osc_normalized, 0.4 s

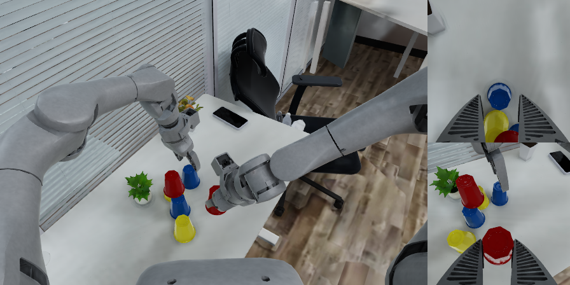R 458 -9 143, 44 25 -86, 50 -87 0, 56. L 637 87 109, 18 -15 -97, -65 -76 0, 71. Camera -56 3 899, 71 -1 -71, -2 -100 -2

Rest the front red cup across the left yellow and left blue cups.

[0.023, 0.341, -0.014, 0.000, 0.000, 0.000, 0.12, 0.000, 0.000, 0.000, 0.000, 0.000, 0.000, -0.20]
